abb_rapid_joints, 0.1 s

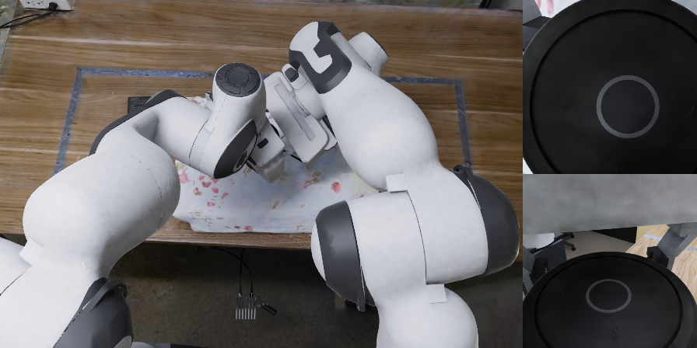R joints 30 23 -22 -115 57 96 -99, 487 -25 206, -43 69 -58, 84 53 1, 76. L joints -22 2 -5 -136 0 138 65, 447 28 213, 0 0 -100, -72 -69 0, 76. Camera 59 -17 1115, 35 1 -93, 3 -100 1
T_ROB_R: MoveAbsJ [29.6,23.2,-21.9,-114.6,56.5,96.4,-98.8], vmax, fine, tool0;
T_ROB_R: g_MoveTo 75.6;
T_ROB_L: MoveAbsJ [-21.8,2.4,-4.6,-136.0,0.3,138.1,64.7], vmax, fine, tool0;
T_ROB_L: g_MoveTo 75.8;

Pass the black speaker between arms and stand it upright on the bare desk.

T_ROB_R: MoveAbsJ [25.3,25.4,-23.1,-111.4,53.6,92.0,-100.9], vmax, fine, tool0;
T_ROB_R: g_MoveTo 71.5;
T_ROB_L: MoveAbsJ [-17.6,2.7,-0.4,-137.2,0.0,139.6,62.9], vmax, fine, tool0;
T_ROB_L: g_MoveTo 78.0;
